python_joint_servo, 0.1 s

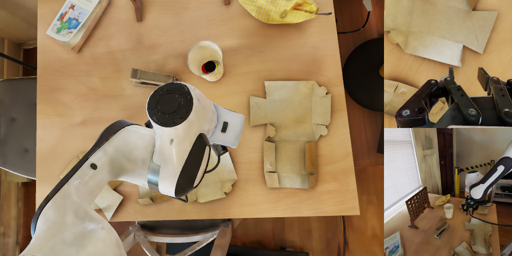R joints 16 23 -22 -127 12 148 45, 544 -66 77, -1 -2 -100, 86 52 -2, 44. Camera 459 -200 848, 12 24 -96, 2 -97 -24
arm.servo_j([0.272, 0.395, -0.377, -2.223, 0.215, 2.575, 0.781])
arm.gripper.move(0.044)

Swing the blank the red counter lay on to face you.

arm.servo_j([0.277, 0.391, -0.373, -2.272, 0.267, 2.620, 0.827])
